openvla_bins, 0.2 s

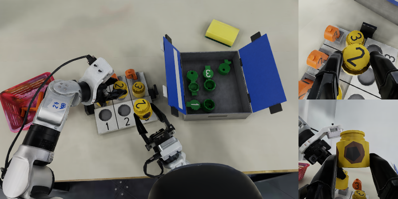R -11 30 561, -51 -85 -13, 85 -52 10, 40. L -86 -37 649, 64 -16 75, 61 70 -37, 31. Camera 682, 0 -41 -91

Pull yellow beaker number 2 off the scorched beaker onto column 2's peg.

128 128 128 128 128 128 0 127 129 136 128 127 127 0
